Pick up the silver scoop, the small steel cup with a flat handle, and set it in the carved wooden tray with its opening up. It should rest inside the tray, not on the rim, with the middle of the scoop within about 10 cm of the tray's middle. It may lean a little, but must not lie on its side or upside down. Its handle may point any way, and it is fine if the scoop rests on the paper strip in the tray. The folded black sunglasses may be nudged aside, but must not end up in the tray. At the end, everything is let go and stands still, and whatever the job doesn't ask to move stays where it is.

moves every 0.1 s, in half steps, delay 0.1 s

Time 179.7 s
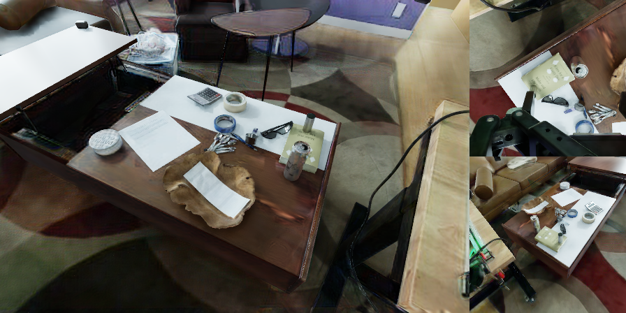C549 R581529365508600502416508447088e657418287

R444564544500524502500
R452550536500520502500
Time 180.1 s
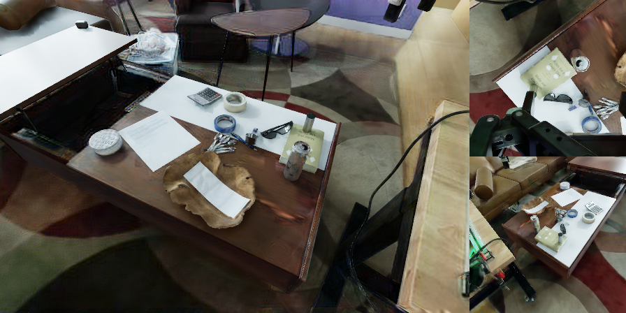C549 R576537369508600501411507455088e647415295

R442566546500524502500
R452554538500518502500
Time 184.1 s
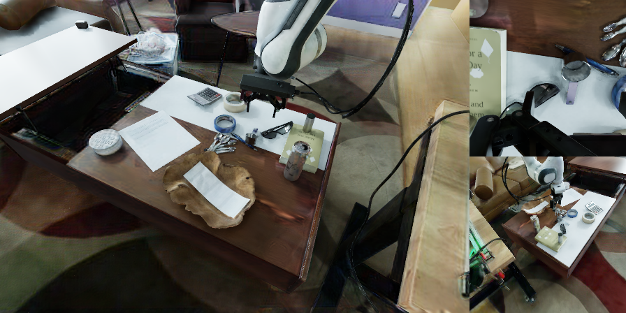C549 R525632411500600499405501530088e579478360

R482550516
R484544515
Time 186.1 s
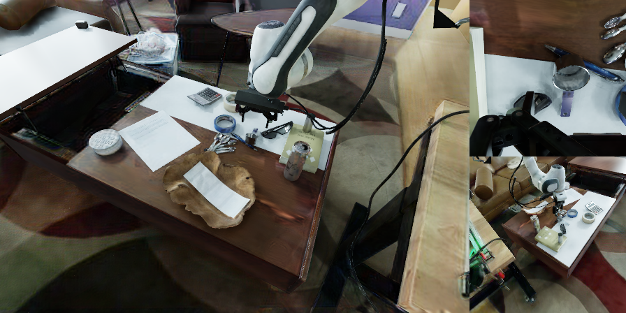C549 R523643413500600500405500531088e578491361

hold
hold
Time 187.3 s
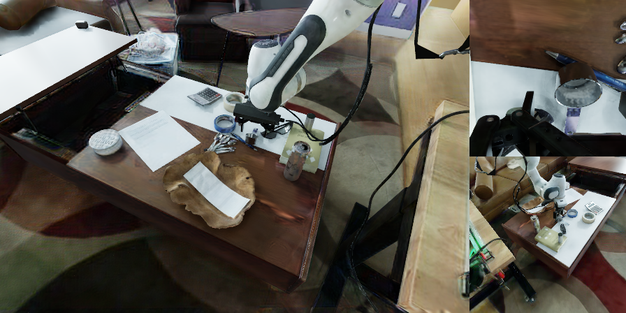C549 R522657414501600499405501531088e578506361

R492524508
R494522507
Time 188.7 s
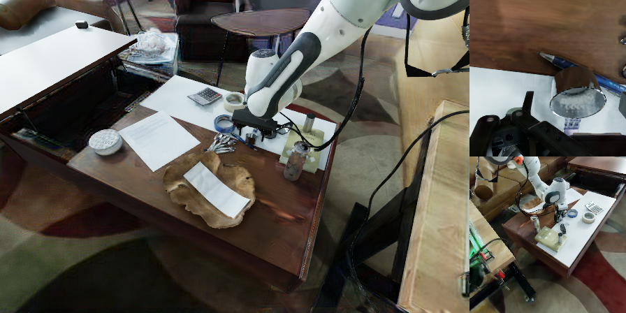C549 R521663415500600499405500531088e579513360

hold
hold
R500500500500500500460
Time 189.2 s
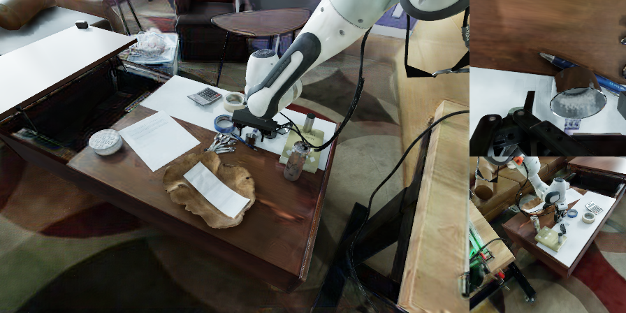C549 R521663415500600499405500531071e579514360

R500500498500500500460
R500500498500500500460
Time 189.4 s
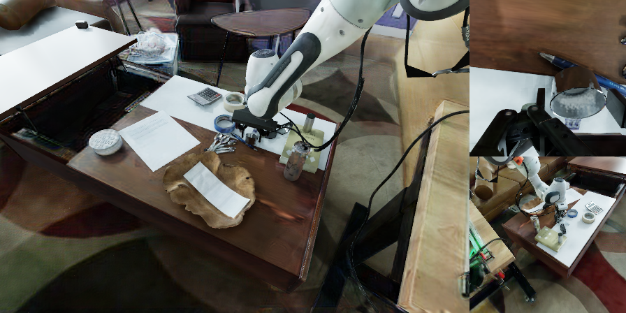C549 R521663415500600499405500531057e579514360

R500500498500500500460
R500500498500500500460
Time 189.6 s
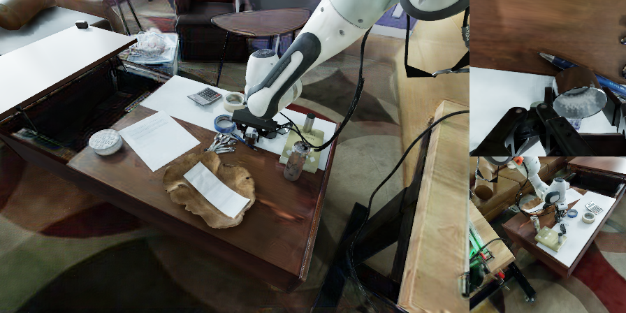C549 R521663415500600499405500531053e579514360

R500500498500500500460
R500500498500500500460
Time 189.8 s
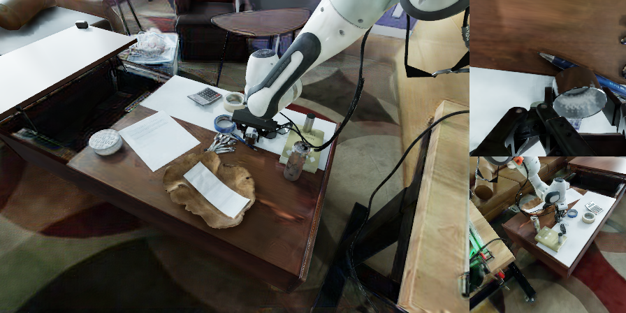C549 R521663415500600499405500531053e579514360

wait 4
R502476500
R502452500
R499406494
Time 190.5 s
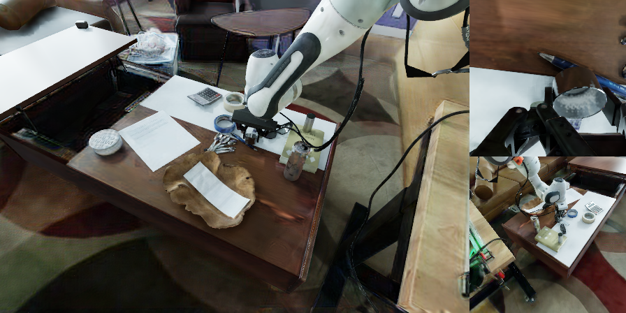C549 R521661415500600499405500531053e579512360

R497362487
R482350453
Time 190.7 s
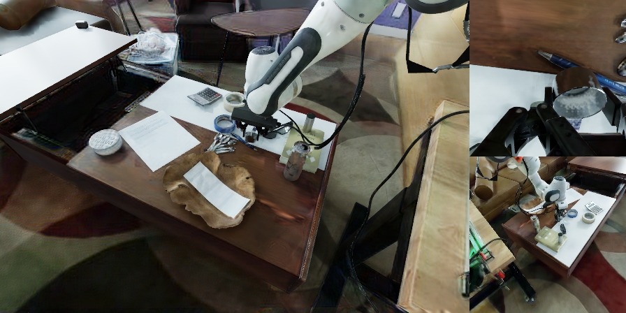C549 R519654415500600499405500531053e578505360

R472352417
R471392395
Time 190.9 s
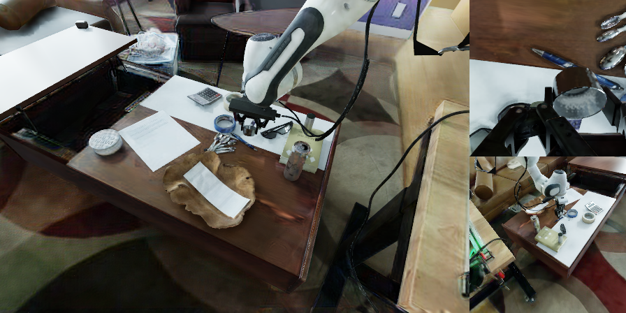C549 R516647413499600499405500530053e576498359

R474432385
R478462392
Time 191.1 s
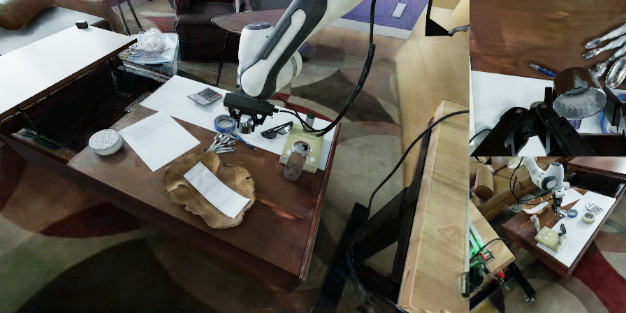C549 R512641404500600498404501530053e573491355

R491480426
R486484435504504501490
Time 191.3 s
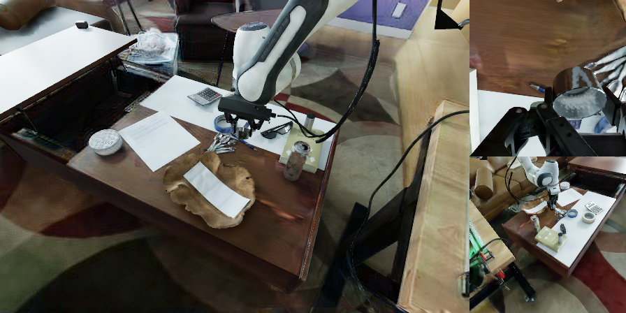C549 R510640396501600498404501529053e571488352

R480482438506504501490
R469480429506504501490
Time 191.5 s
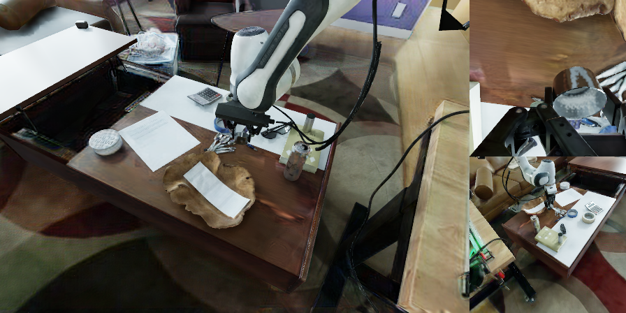C549 R508641390501600498405502530053e569487348

R473478440503504503490
R470478435
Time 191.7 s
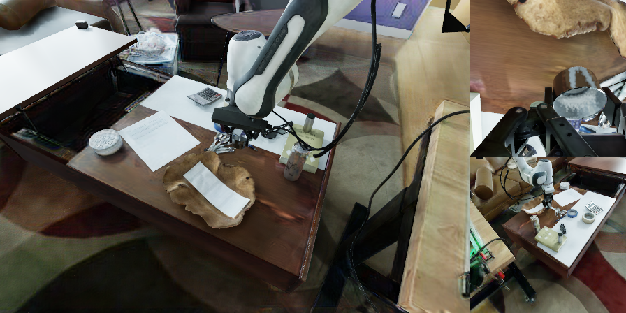C549 R506641386501600498404502530053e568487346

R470478433
R466480426
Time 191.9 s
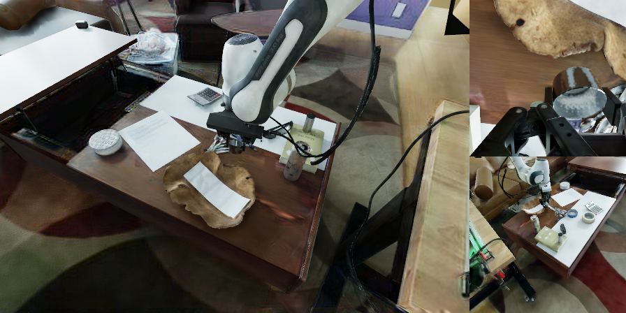C549 R504640381501600498405502530053e566487343

R473480440
R469480437
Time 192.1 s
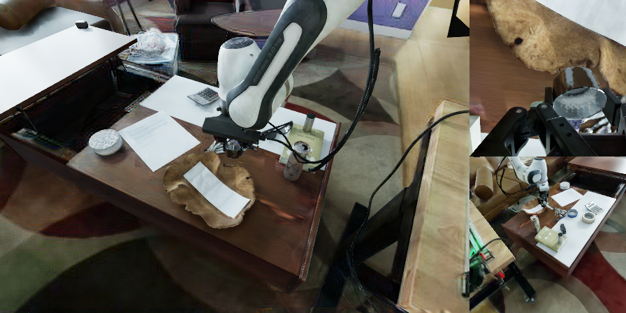C549 R500640374501600498405502530053e564487340

R468480435503504503490
R464482428503504503490
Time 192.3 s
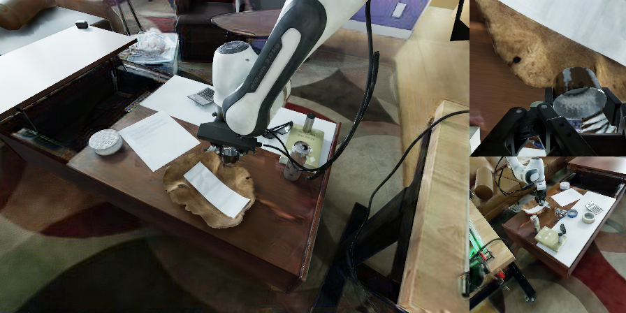C549 R498640369501600498405502530053e563487337

R471482442
R467484439
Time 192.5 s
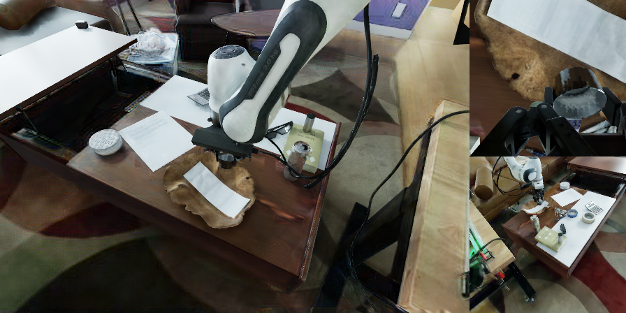C549 R496640364501600498405502530053e562487334

R466484436
R459486429
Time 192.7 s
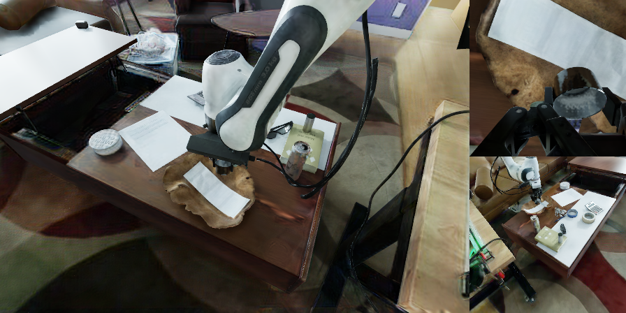C549 R494640359501600498405502530053e561487331

R464486444
R463506446
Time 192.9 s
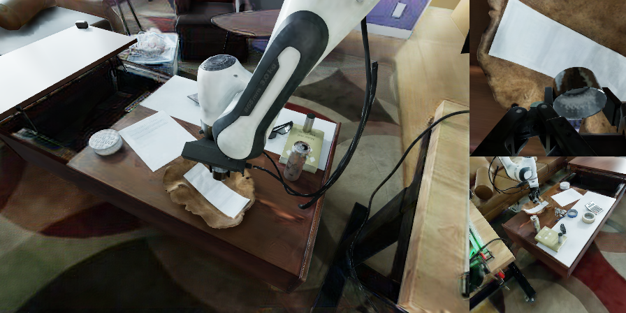C549 R491640353501600499405502530053e560487328

R466524453
R467538457
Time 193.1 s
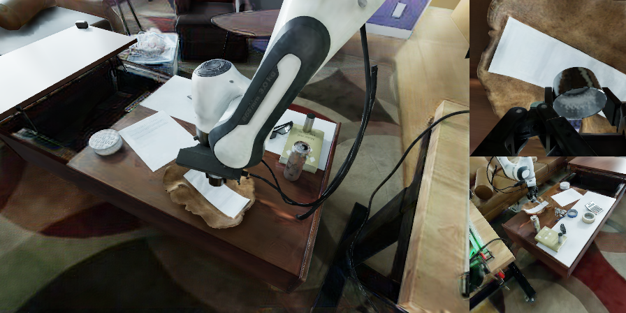C549 R489640349501600499405501530053e559487325

R469544464
R474546478
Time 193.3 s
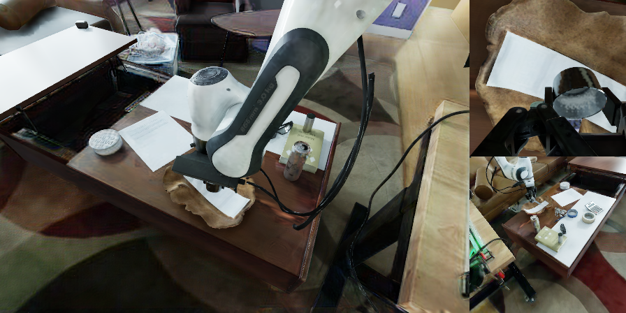C549 R488643345501600499405501530053e559490323

R478544491
R482538500
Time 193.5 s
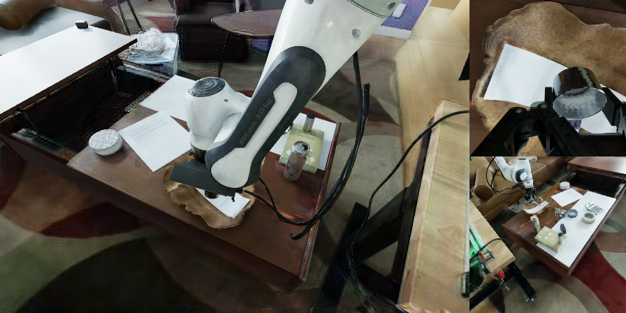C549 R487647343501600499405501530053e558493322

R485532505
R486526505
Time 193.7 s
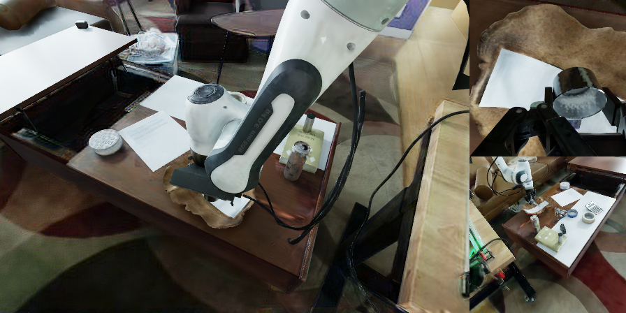C549 R487649343501600499405501530053e558496322

R485522503
R485520501
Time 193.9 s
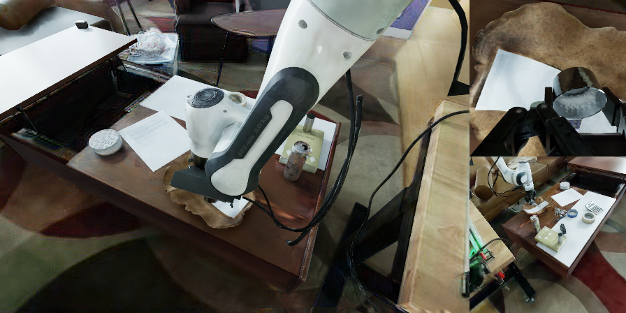C549 R487651343500600499405501530053e558498322

R488520499
R488518499
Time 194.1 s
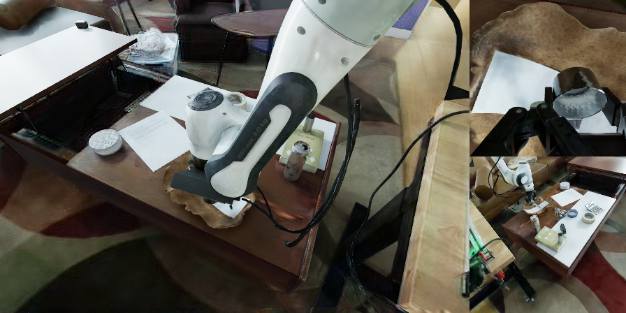C549 R486653343500600499405500530053e559500322

R490512500
R490506500
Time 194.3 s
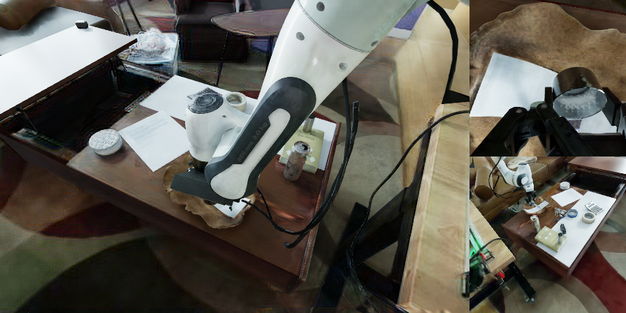C549 R486654343500600499405500530053e559501322

R491502502
R491500502
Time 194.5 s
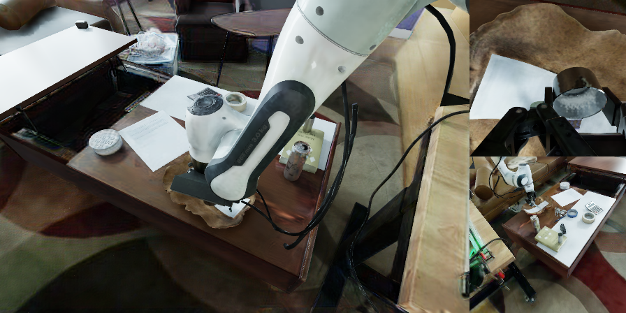C549 R486654343500600499405500530053e559502322

R491498502
R493498503
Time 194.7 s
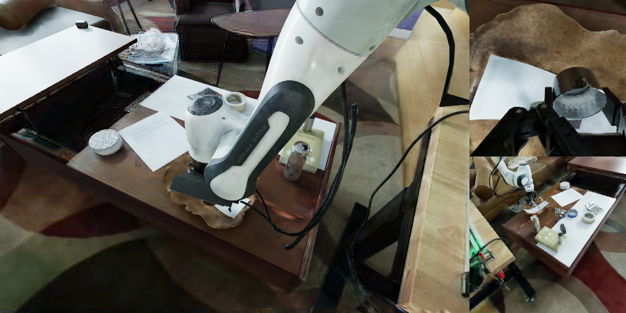C549 R485654343500600499405500531053e559502322

R496500501
hold
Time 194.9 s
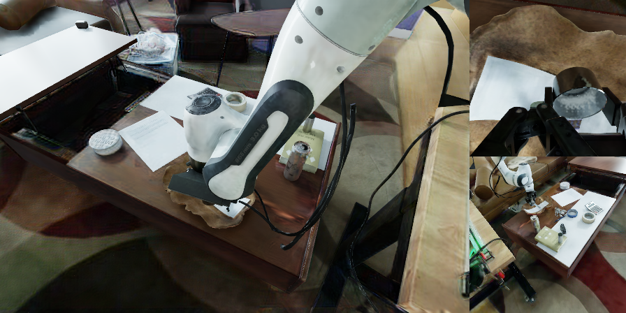C549 R485654343500600499405500531053e559502322

hold
hold
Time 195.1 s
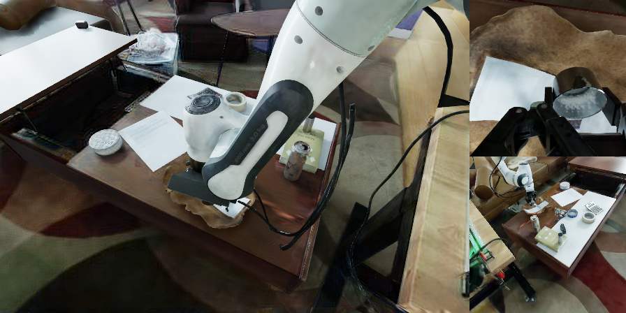C549 R485654343500600499405500532053e559502322

hold
hold
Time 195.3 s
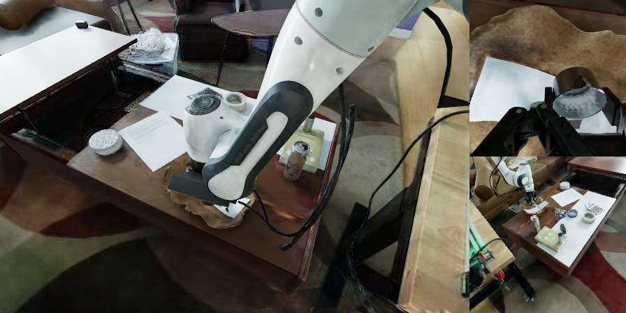C549 R485654343500600499405500532053e559503322

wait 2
R500504500
R502510500
R501512502
R500516502
R500518502
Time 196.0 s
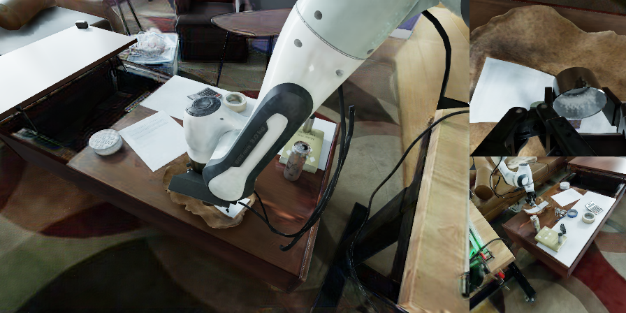C549 R485655343500600499405500532053e559504322

R498516501
R498518501
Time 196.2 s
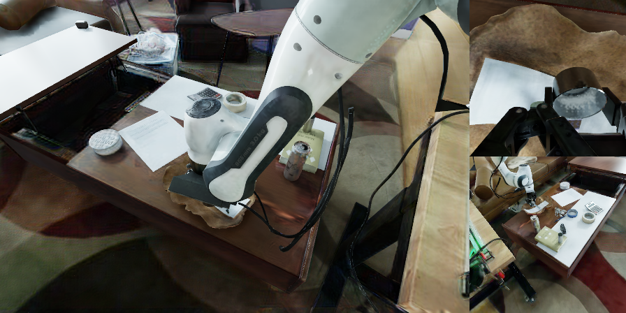C549 R485657343500600499405500531053e559505322

R498518501
R498514501
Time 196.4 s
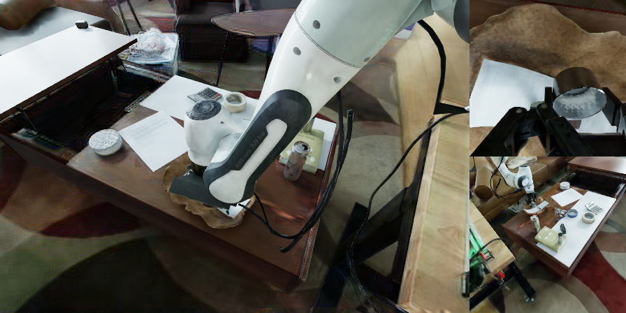C549 R485658343500600499405500531053e559506322

R498516501
R500518502
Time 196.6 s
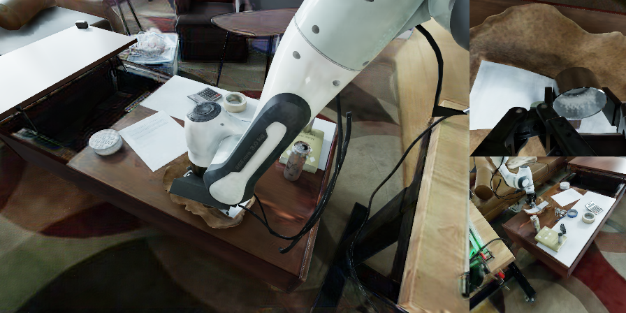C549 R485659343500600499405500531053e559507322

R500514502
R500516502
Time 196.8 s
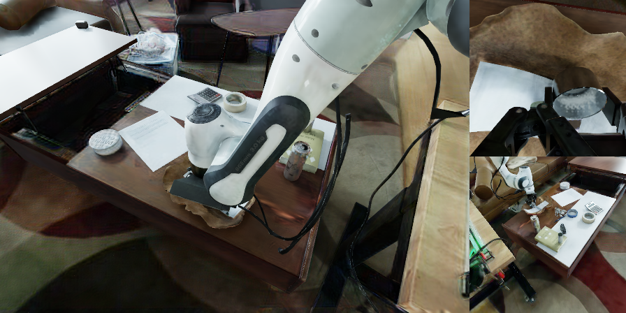C549 R485659343500600499405500531053e559508322

R500520502
R500520502
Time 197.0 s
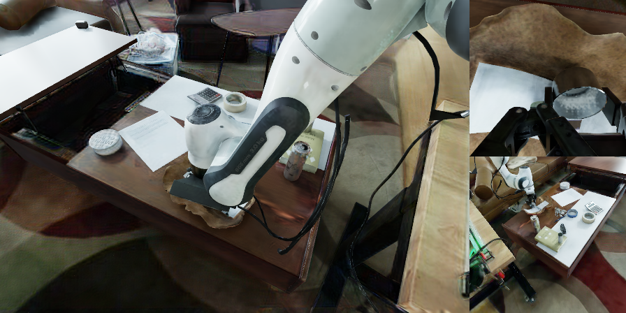C549 R485660343500600499405500532053e559509322

R501524502
R501526504
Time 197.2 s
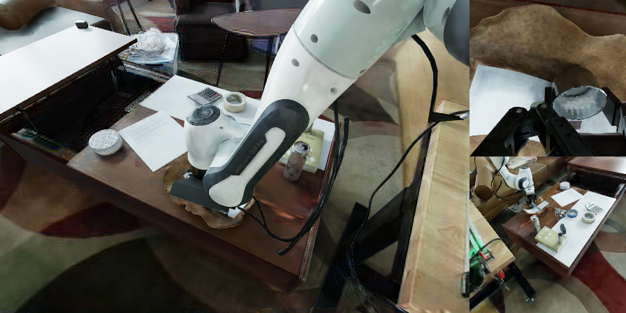C549 R485661343500600499405500532053e560510321

R501522504
R500500500
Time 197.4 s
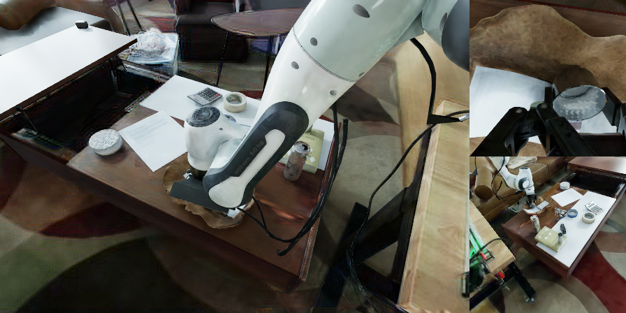C549 R485661343501600499405501532053e560510321

R500500500
hold
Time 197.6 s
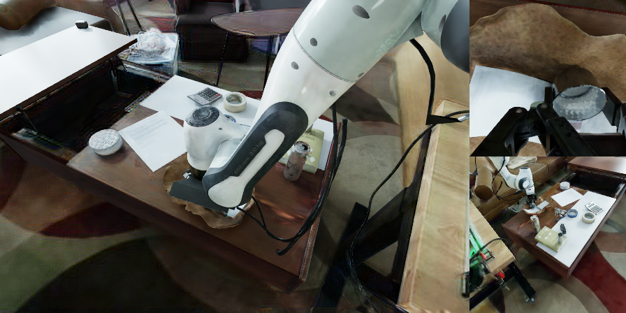C549 R484661343501600499405501532053e560510321

hold
R500500500500500500535
R500500500500500500535
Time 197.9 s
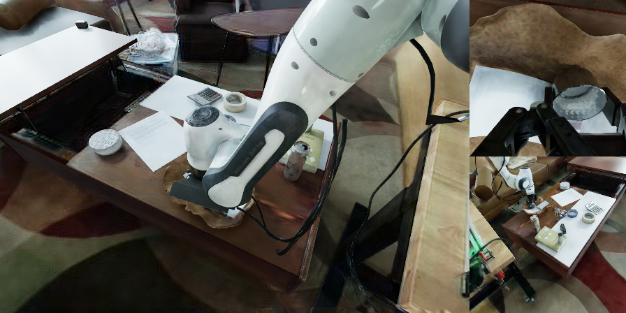C549 R484661343501600499405501532056e560510321

R500500500500500500535
R500500500500500500528
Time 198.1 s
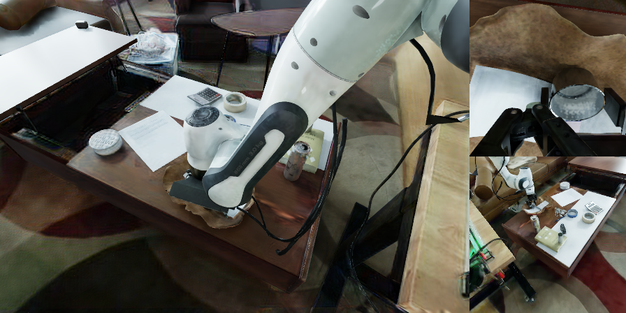C549 R484661343501600499405501532068e560510321

R500500500500500500519
R500500500500500500511
